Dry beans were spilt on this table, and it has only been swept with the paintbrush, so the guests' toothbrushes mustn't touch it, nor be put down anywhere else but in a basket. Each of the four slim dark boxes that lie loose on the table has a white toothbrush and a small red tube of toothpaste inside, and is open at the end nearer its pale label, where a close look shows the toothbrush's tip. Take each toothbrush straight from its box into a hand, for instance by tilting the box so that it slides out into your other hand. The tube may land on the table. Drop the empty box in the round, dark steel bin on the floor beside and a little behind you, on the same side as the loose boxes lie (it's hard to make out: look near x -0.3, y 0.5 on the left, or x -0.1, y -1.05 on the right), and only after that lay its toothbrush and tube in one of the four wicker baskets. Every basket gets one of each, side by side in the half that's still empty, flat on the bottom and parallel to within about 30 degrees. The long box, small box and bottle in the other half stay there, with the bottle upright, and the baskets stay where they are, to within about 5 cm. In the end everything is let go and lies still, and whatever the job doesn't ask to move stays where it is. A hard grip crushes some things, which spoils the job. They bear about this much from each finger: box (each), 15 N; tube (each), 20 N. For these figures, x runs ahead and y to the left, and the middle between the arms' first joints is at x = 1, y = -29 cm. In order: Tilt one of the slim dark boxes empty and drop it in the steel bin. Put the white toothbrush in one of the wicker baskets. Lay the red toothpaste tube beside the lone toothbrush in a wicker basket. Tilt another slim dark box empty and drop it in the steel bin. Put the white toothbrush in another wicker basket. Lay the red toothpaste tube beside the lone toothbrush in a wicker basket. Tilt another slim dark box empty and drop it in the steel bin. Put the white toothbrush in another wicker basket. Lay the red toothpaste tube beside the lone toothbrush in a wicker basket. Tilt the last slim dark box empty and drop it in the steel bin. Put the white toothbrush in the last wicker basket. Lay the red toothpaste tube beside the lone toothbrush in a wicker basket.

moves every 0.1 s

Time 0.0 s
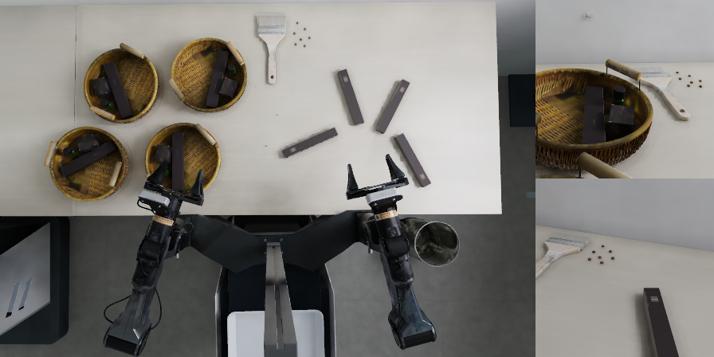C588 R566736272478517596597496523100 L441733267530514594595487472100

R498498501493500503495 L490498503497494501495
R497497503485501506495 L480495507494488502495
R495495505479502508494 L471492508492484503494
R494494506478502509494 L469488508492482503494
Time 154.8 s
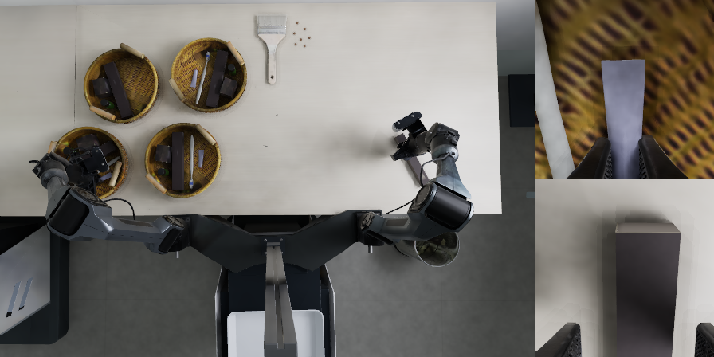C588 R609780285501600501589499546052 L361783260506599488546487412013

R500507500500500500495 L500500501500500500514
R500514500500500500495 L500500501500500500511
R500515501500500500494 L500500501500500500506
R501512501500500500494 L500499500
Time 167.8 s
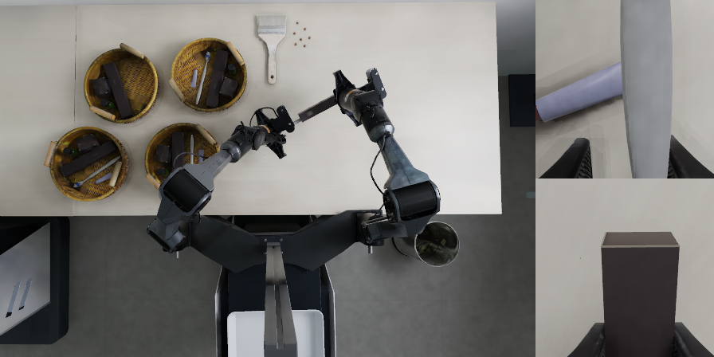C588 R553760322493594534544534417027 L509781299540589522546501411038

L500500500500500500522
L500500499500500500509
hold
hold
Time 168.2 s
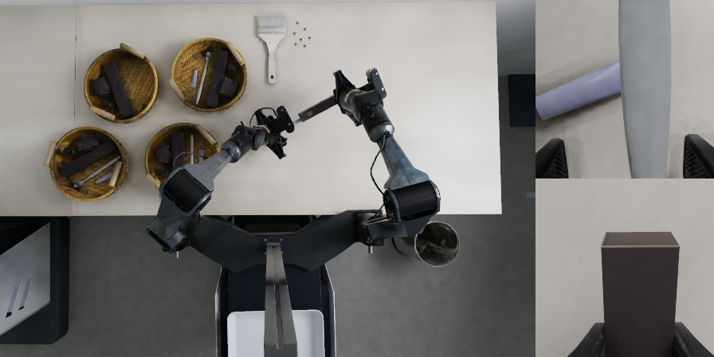C588 R553760322493594534544534417027 L509782298540589521546501411053

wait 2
L504493502498500503500
L507488504497500506500
L512479507495500510500
L514475507493500513500
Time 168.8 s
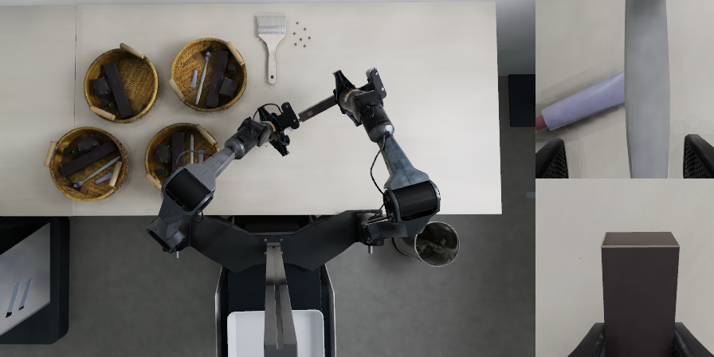C588 R553760322493594534544534417027 L511778300533593518546500411053

L514473507492500514500
L513473506492499515500
L512475505493499515500
L511477504493499514500
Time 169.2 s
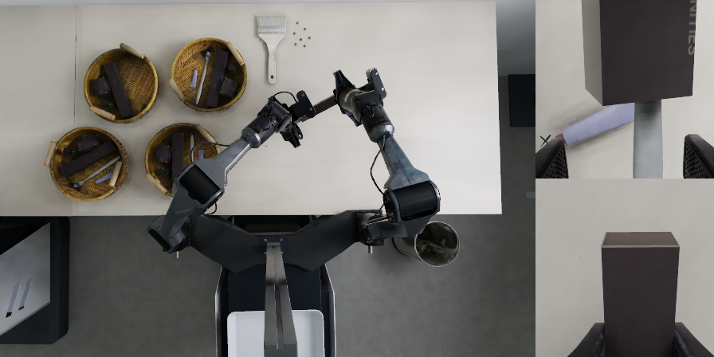C588 R553760322493594534544534417027 L516769303518598510546501411053

L507485501495500510500
L502493499497500505500
L500498499
hold
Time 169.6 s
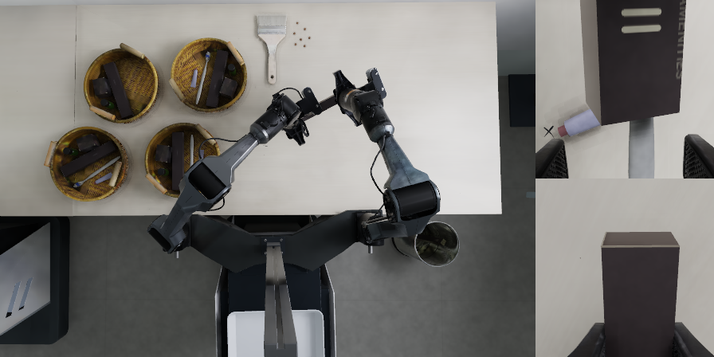C588 R553760322493594534544534417027 L516767303512599506546500411053

L502499501
L502498501
L502498501
L502498501
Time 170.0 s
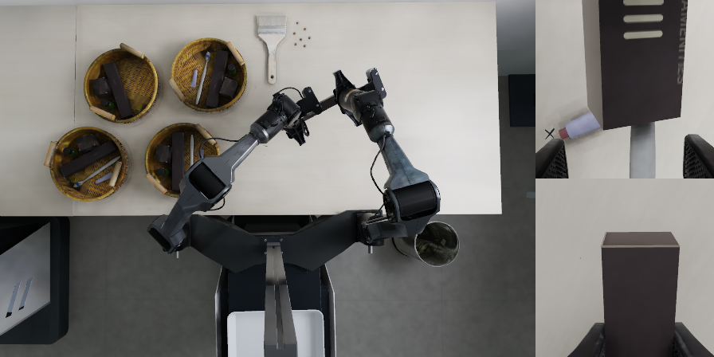C588 R553760322493594534544534417027 L517767303512599507546500411053

hold
hold
hold
hold
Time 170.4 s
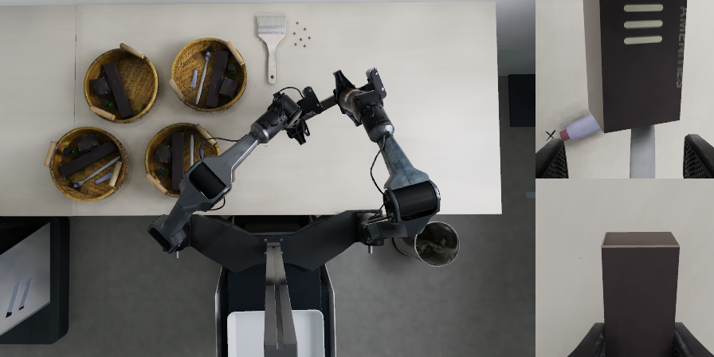C588 R553760322493594534544534417027 L517766303512599507546501411053

L500500500500500500460
L500500500500500500460
L500500500500500500460
L500500500500500500480
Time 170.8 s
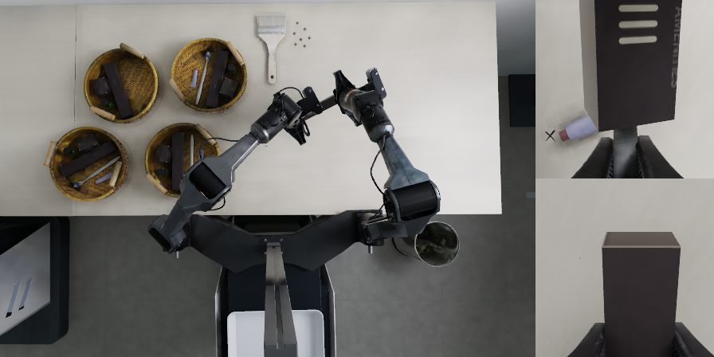C588 R553760322493594534544534417027 L517766303512599507546501411010

L500500500500500500491
L500500500500500500491
L500500500500500500491
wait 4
R513499507 L489502494
R526498514 L478503489
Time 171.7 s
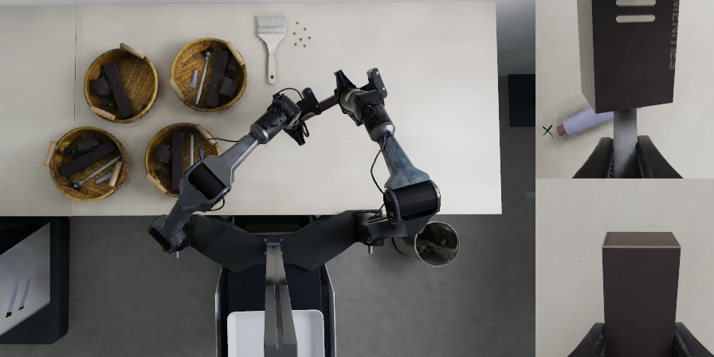C588 R555760323493594534543533416027 L515767302511599506546500411010

R528497515 L476503488
R531494517 L476501489
R533493518 L473501489
R528494516 L476500491
